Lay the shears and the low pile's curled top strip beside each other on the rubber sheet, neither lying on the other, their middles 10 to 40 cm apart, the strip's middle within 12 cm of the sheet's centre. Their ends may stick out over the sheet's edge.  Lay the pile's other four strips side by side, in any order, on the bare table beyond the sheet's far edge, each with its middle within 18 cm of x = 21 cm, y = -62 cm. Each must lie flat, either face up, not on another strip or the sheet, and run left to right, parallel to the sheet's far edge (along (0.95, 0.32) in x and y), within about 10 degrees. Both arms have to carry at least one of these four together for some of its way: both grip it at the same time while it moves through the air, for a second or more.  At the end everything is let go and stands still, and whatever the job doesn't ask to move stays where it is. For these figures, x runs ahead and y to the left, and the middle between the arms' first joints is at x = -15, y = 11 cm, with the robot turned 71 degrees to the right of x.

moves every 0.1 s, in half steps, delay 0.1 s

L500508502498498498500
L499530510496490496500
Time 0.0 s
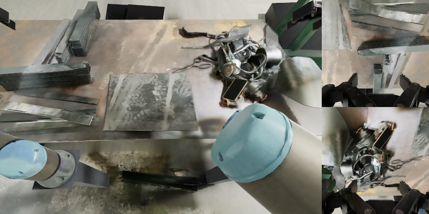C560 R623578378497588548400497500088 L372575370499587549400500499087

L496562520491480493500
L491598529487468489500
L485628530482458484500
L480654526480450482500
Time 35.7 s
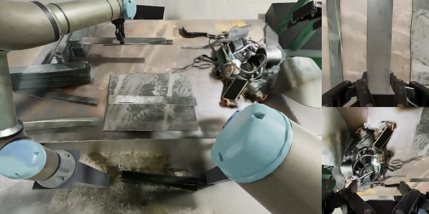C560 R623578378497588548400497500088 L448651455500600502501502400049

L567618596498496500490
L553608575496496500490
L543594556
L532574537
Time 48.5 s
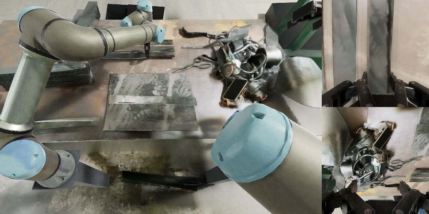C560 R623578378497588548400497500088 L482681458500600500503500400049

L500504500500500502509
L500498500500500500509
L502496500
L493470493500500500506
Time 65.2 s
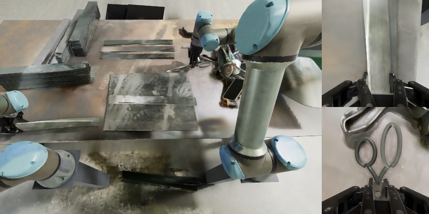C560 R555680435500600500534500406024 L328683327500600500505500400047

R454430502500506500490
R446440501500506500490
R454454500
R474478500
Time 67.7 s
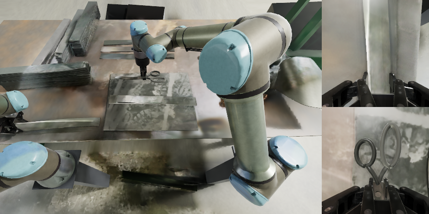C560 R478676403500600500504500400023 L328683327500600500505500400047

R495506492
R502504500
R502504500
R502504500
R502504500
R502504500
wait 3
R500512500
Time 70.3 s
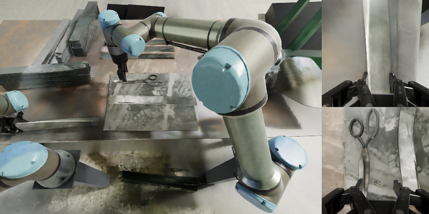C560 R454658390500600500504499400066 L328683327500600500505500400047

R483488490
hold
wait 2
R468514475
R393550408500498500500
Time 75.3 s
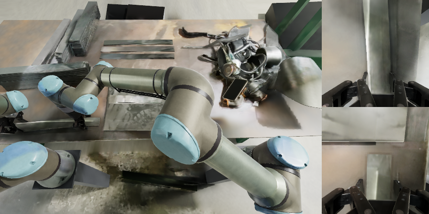C560 R408685334501600499506499400066 L328683327500600500505500400047

R500490500
R498490500
R498492500
R498494500
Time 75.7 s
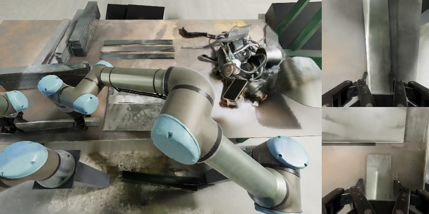C560 R408684334501600499506499400066 L328683327500600500505500400047

R498494500
R498494500
R498496500
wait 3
R500498500500502502460
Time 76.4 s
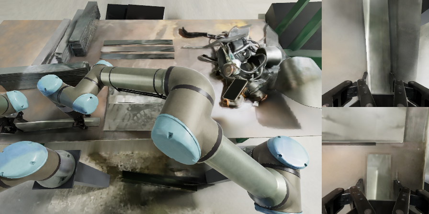C560 R408683334501600500506500400066 L328683327500600500505500400047

R500500500500502502460
R502500500500500500460
R502502502500500498460
R502504502500500500460
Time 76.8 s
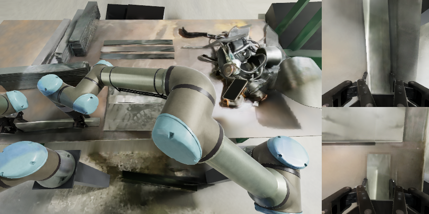C560 R407683334500600500505500400047 L328683327500600500505500400047

R502504500500500500460
R500504500500500500460
hold
hold
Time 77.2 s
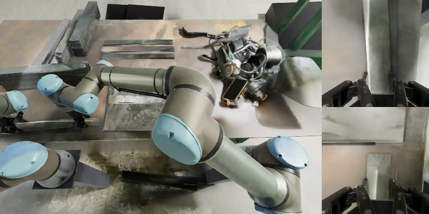C560 R407683334500600500505500400047 L328683327500600500505500400047

hold
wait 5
R502472500 L500470502
R504442502 L502440504
R522406518 L520406524
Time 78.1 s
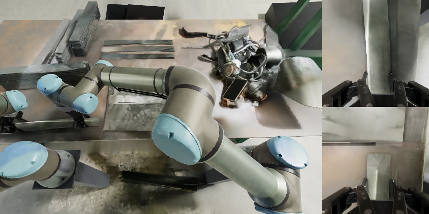C560 R408681334500600500505500400047 L328681327500600500505500400047

R540394536500502500490 L536398543500502502490
R560398557 L558402563
R566410564 L565412568
R575420571500502500490 L573422575500502500490
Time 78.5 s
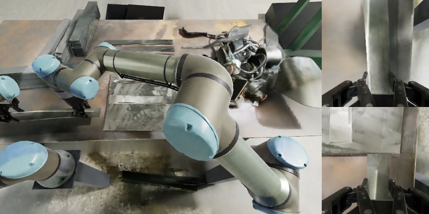C560 R415664341500600500504500400047 L335663334500600499504499400047

R575422573 L574424579
R577424575 L578428581
R578426577 L578430579
R579426573500502500490 L578428579500502500490
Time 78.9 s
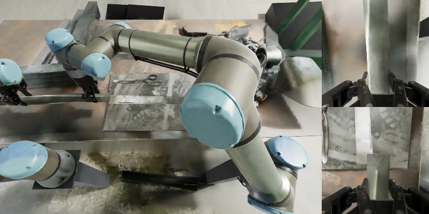C560 R428651354500600499503499400047 L348650348500600499503499400047

R577424573 L576428579
R577424573 L578428581
R577426575500502500490 L578430579
R579426575 L578430579500502500490
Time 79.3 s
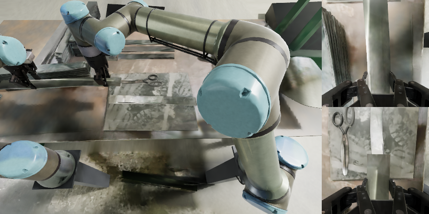C560 R442638368500600499502499400047 L362637363500600500502500400047

R577426573 L578430579
R577424573502502502490 L578430579
R577424573 L578430579500502500490
R577424575 L576430579
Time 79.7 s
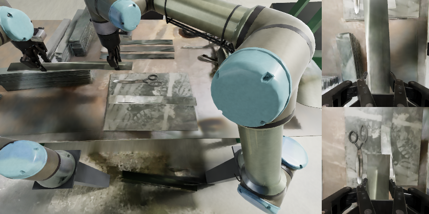C560 R456625381500600500501500400047 L376624377500600500500500400047

R577424575 L578432579
R575424575500502500490 L576430579
R575424573 L576432577500502500490
R564436560 L564442564
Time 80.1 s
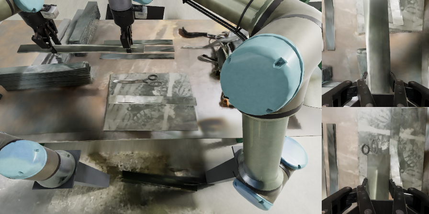C560 R470612395500600500500500400047 L390611392500600500500500400047

R553446549 L553454553
R528470525 L529476527
R511482513 L513490513
R500496500
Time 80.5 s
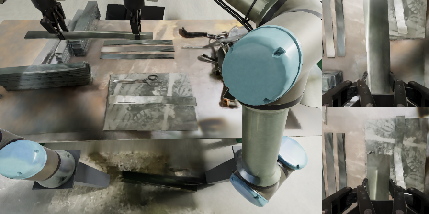C560 R478605403500600500499500400047 L398604400500600500499500400047

R500496500
hold
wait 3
R505506506 L507510505
R511516511 L511518511
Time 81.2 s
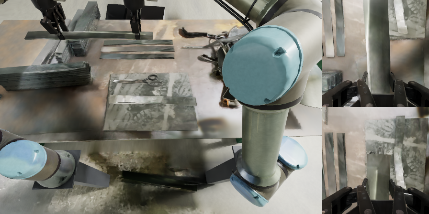C560 R478604403500600500499500400047 L398604400500600500499500400047

R516522517 L518524516
R516522517 L518524516
R516522517 L518524518
R516524517 L518524518
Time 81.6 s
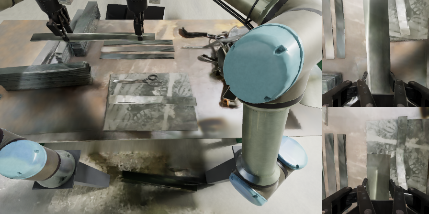C560 R481608405500600500500500400047 L401608403500600500499500400047

R516524517 L518522518
R516524517 L518522516
R511514511 L511514511
R511514511 L511514511
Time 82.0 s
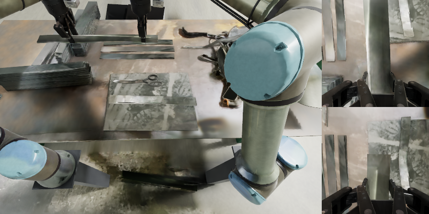C560 R484612408500600500500500400047 L404612406500600500499500400047

R511516513 L513516513
R516524517 L518524518
R516524517 L518524518
R518526516 L518524518
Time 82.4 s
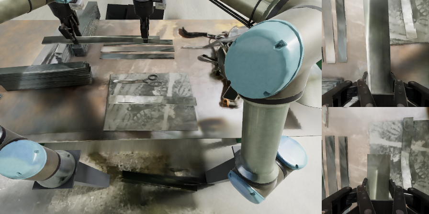C560 R486615410500600500500500400047 L406616408500600500499500400047

R516526519 L518524516
R516526519 L518524516
R516524517 L516522517
R511520511 L511514513
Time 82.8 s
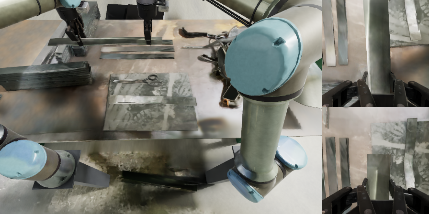C560 R489619413500600500500500400047 L409620411500600500499500400047

R511520511 L511514513
R513520515 L513516515
R518526518 L518522518
R516528519 L518522518
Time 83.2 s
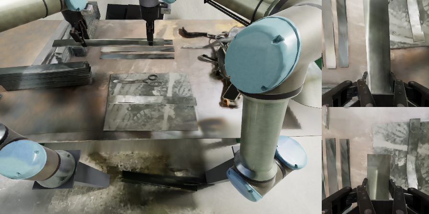C560 R492622416500600500500500400047 L411623413500600500499500400047

R516528517 L518522518
R518528518 L518522518
R518528518 L518520518
R518528518 L518520518
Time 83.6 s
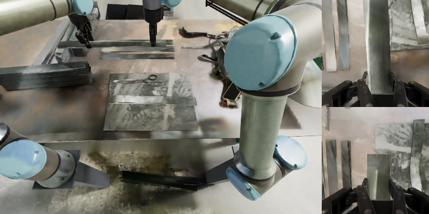C560 R495627419500600500500500400047 L414628416500600500499500400047

R511520511 L511512513
R511520513 L511514513
R513522513 L513516515
R518530518 L518522518
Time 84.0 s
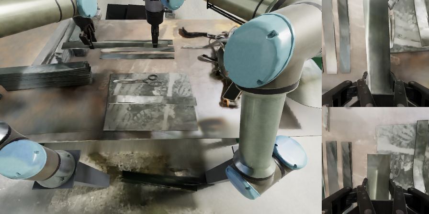C560 R497630421500600500500500400047 L416631418500600500499500400047

R518530516 L518522518
R516530517 L516522519
R518528516 L518522518
R518528516 L518522518
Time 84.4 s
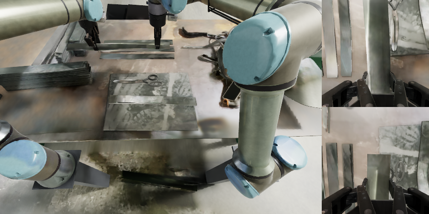C560 R500634424500600500500500400046 L419635421500600500499500400047

R518528516 L518522518
R511520513 L511514513
R509522511 L509514511
R511524511 L511518513
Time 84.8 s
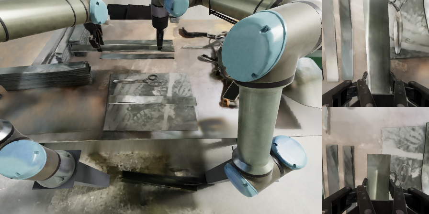C560 R502638426500600500500500400046 L422639424500600500499500400047

R515530515 L516524517
R516530517 L516524517
R513530515 L514524517
R515532515 L516524517
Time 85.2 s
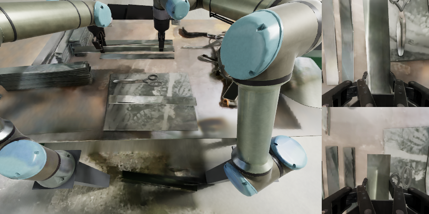C560 R504642429500600500500500400046 L424643426500600500499500400047

R515532515 L516524517
R515532515 L516524517
R511522511 L509516511
R511522509 L509518511
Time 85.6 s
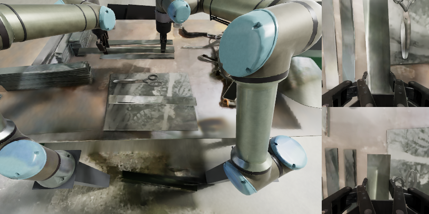C560 R507647431500600500500500400046 L427648429500600500499500400047

R509526509 L509520511
R513534511 L513528513
R511534513 L511526513
R513534513 L513526513
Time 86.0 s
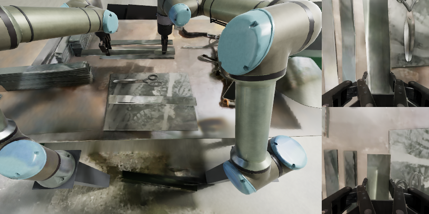C560 R509651433500600500500500400046 L428652430500600500499500400047

R511534513 L511526515
R513534511 L513528515
R513534513 L513528515
R509524507 L509518509
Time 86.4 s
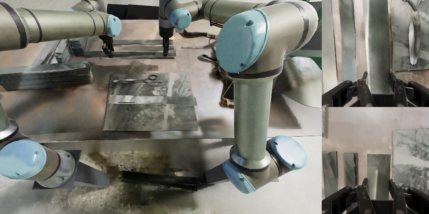C560 R511657435500600500500500400047 L430657432500600500499500400047

R509524507 L507518509
R509526507 L507520509
R511536509 L511528511
R511536509 L511528511
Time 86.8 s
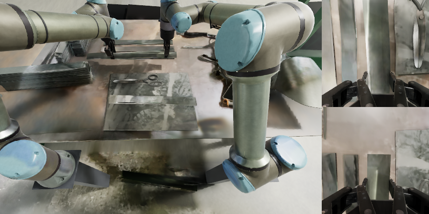C560 R512661437500600500500500400047 L432662434500600500499500400047

R511536509 L511528511
R511534509 L509528513
R511534509 L509528511
R511536509 L511528511
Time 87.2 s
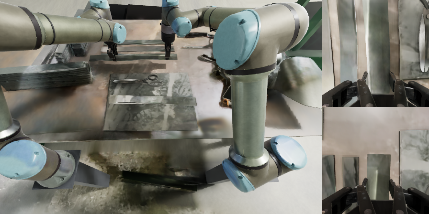C560 R514666438500600500500500400047 L434667435500600500499500400047

R509526507 L507520507
R507526505 L505520508
R504528504 L505522508
R507538505 L505530508
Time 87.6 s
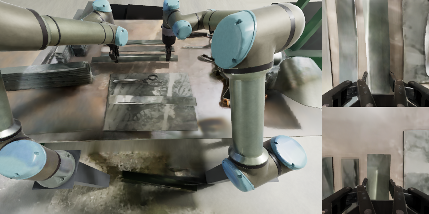C560 R515670439500600500500500400047 L435671437500600500499500400047

R507538505 L505532508
R507538505 L505532506
R506538503 L507532505
R506538503 L507532505
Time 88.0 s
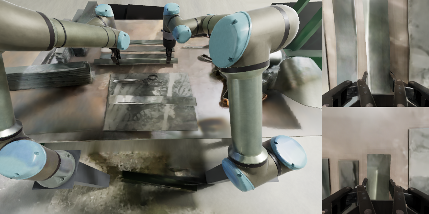C560 R516676440500600500500500400047 L435677438500600500499500400047

R506530503 L505526506
R504520502 L502516504
R502510500 L500506502
R502508500
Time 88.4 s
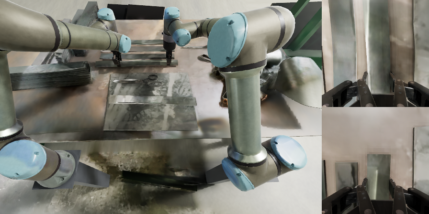C560 R516680441500600500500500400047 L436681438500600500499500400047

R502508500
R502506500498502500514 L500500500500502500514
R502504500500502500509 L500500500500502500510
R502500500500502500509 L500498500500500500510
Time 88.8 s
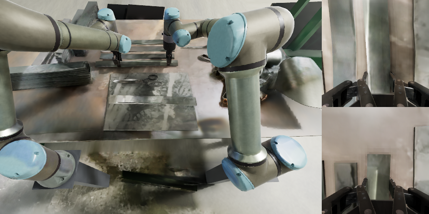C560 R516681441500600500499500400049 L436681438500600500498500400050

R500496500500500500505 L500494500
R500468500500500500518 L500470500500500500517
R498444500500500500520 L500444502500502500518
R498408502500500500519 L502408504500502500517
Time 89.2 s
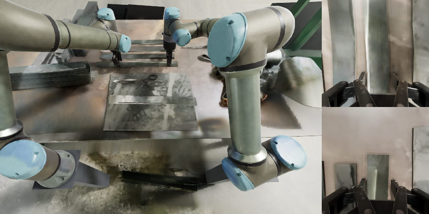C560 R516679441500600500499500400061 L436679438500600499499499400065

R500394500500500500510 L500390502
R500382500 L500380502
R500384500 L500382502
R498402502 L500402502
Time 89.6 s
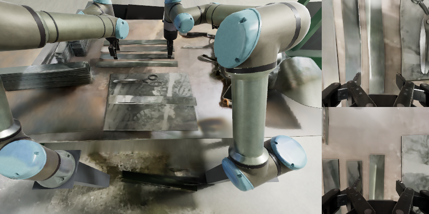C560 R517661441500600500499500400075 L436661438499600499498499400075

R498422502 L500420502
R500458500 L500456502
R500480500 L500478502
L500494500
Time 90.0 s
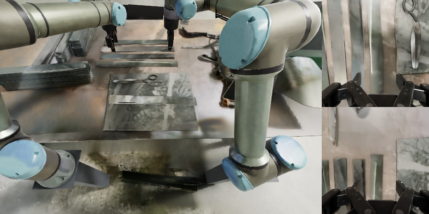C560 R516649441500600500499500400076 L436649438499600499498499400075

L500496500
L500496500
L500496500
hold
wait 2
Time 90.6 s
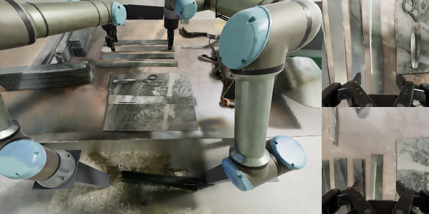C560 R516648441500600500499500400076 L436649438500600499498499400075

hold
hold
hold
hold
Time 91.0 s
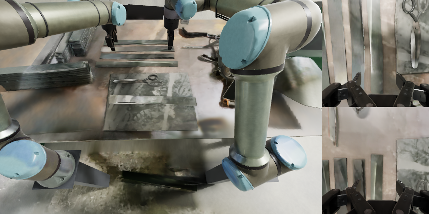C560 R516648441500600500499500400076 L436649438500600500498499400075

hold
hold
hold
hold
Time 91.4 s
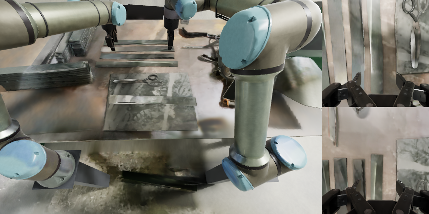C560 R516648441500600500499500400076 L436649438500600499498499400075

hold
hold
hold
hold
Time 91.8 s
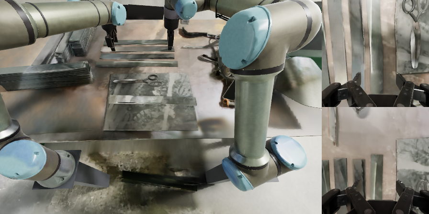C560 R516648441500600500499500400076 L436649438500600499498499400075

done
